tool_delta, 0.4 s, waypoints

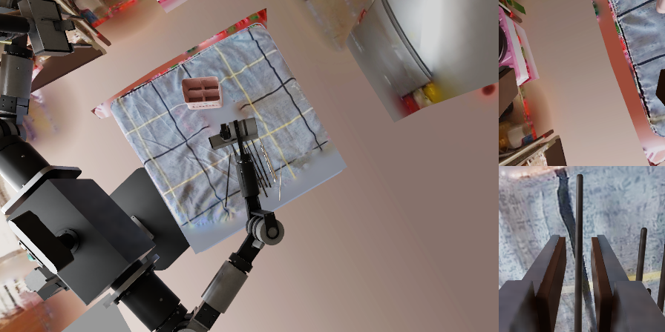R -84 1347 154, 0 100 0, 94 0 34, 13. L -520 972 453, 39 87 30, 21 24 -95, 74. Camera 1387, 0 100 4, 100 0 0

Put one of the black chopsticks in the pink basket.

R489500524500500500500
